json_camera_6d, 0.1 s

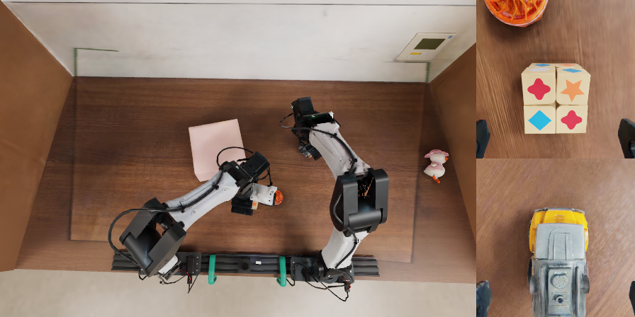R 270 -61 877, 37 9 92, 55 78 -30, 94. L 35 134 830, 20 38 90, -19 92 -34, 89. Camera 903, -1 -33 -94
{"right": {"position": [0.270, -0.061, 0.877], "rotation": [0.749, -0.619, -0.237, 0.549, 0.780, -0.300], "gripper": 0.094}, "left": {"position": [0.035, 0.134, 0.830], "rotation": [0.961, 0.100, -0.259, -0.188, 0.920, -0.344], "gripper": 0.089}}

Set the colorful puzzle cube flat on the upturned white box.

{"right": {"position": [0.270, -0.061, 0.877], "rotation": [0.749, -0.618, -0.236, 0.550, 0.780, -0.299], "gripper": 0.095}, "left": {"position": [0.039, 0.137, 0.837], "rotation": [0.958, 0.105, -0.268, -0.195, 0.922, -0.334], "gripper": 0.090}}
